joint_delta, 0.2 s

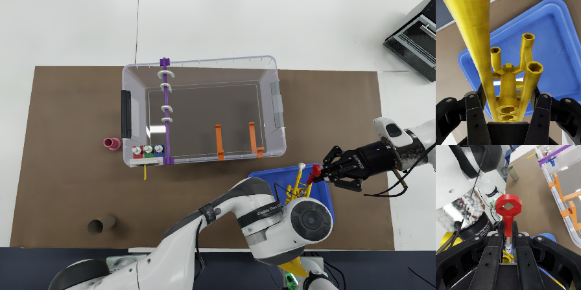R joints 7 0 -20 -110 53 72 -87, 449 -267 339, -35 84 -43, 84 7 -54, 12. L joints -34 33 -41 -81 6 118 133, 319 -263 187, -16 -28 -95, 30 90 -32, 57. Camera 460 4 891, 13 -1 -99, 1 -100 1

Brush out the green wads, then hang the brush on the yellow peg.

R500500500500500500500488 L487514508509520492494459
